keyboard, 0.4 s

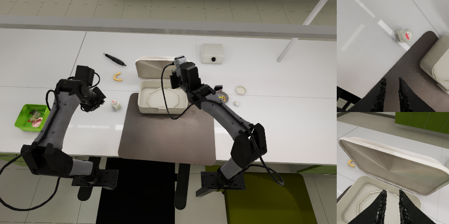R 45 687 583, -33 44 84, 93 -1 37, 19. L -304 757 449, 4 95 32, 75 -23 61, 19. Camera 971, 2 88 47, 100 -2 0

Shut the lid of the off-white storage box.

R> a1 w1 L> a1 r1 w1
